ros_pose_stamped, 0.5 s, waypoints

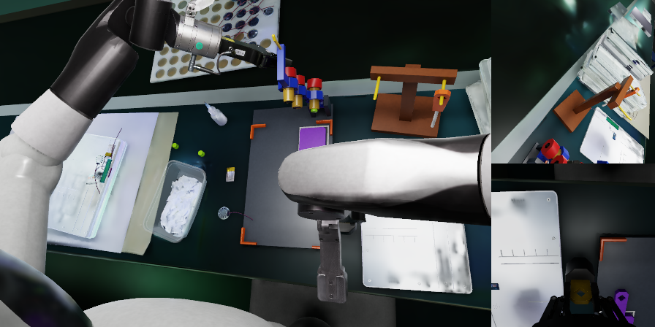R 261 -129 75, -1 0 -100, -2 100 0, 26. L 531 -27 211, 3 -76 -65, -70 -47 53, 0. Camera 145 -199 773, 29 36 -89, 11 -93 -34
right_pose: {position: {x: 0.2612, y: -0.1291, z: 0.0746}, orientation: {x: 0.010, y: -1.000, z: 0.002, w: 0.005}}
right_gripper: {position: 0.0258}
left_pose: {position: {x: 0.5312, y: -0.0272, z: 0.2114}, orientation: {x: 0.842, y: -0.338, z: 0.170, w: 0.385}}
left_gripper: {position: 0.0000}

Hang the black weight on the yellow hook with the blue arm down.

right_pose: {position: {x: 0.3044, y: -0.1219, z: 0.1415}, orientation: {x: 0.016, y: -1.000, z: 0.000, w: -0.003}}
right_gripper: {position: 0.0000}
left_pose: {position: {x: 0.4188, y: -0.0292, z: 0.1635}, orientation: {x: 0.839, y: -0.342, z: 0.166, w: 0.389}}
